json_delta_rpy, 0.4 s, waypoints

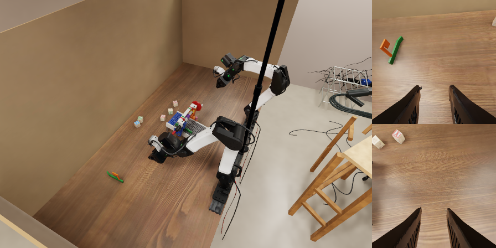R 263 -321 201, 50 -7 -86, -16 -99 -1, 34. L 399 303 111, 79 9 -60, 5 -99 -9, 36. Camera -65 832 1046, 31 -62 -72, -90 -44 0

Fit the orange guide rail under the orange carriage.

{"right": {"position": {"x": 0.1, "y": 0.0, "z": -0.2}, "rotation": {"roll": 0.0, "pitch": 0.0, "yaw": -0.1}}, "left": {"position": {"x": 11.0, "y": 23.2, "z": -26.4}, "rotation": {"roll": -4.5, "pitch": 5.1, "yaw": -6.2}, "grip": 0.41}}
